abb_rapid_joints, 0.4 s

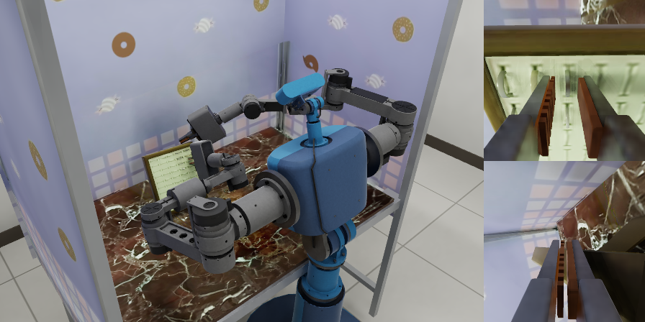R joints 20 103 -42 -83 -31 -95, 576 104 231, 47 74 -49, -27 -41 -87, 2. L joints -6 79 -100 -18 86 5, 508 115 177, 87 -5 -49, -48 8 -87, 14. Camera -654 850 1108, 63 -53 -56, -64 -76 0
T_ROB_R: MoveAbsJ [19.8,102.6,-42.3,-83.1,-30.8,-95.2], vmax, fine, tool0;
T_ROB_R: g_MoveTo 1.6;
T_ROB_L: MoveAbsJ [-6.1,79.3,-99.6,-18.3,86.2,4.7], vmax, fine, tool0;
T_ROB_L: g_MoveTo 13.7;

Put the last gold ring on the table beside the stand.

T_ROB_R: MoveAbsJ [19.8,102.6,-42.3,-83.3,-30.8,-94.9], vmax, fine, tool0;
T_ROB_R: g_MoveTo 2.1;
T_ROB_L: MoveAbsJ [-5.7,79.6,-98.5,-17.9,85.2,5.0], vmax, fine, tool0;
T_ROB_L: g_MoveTo 11.9;
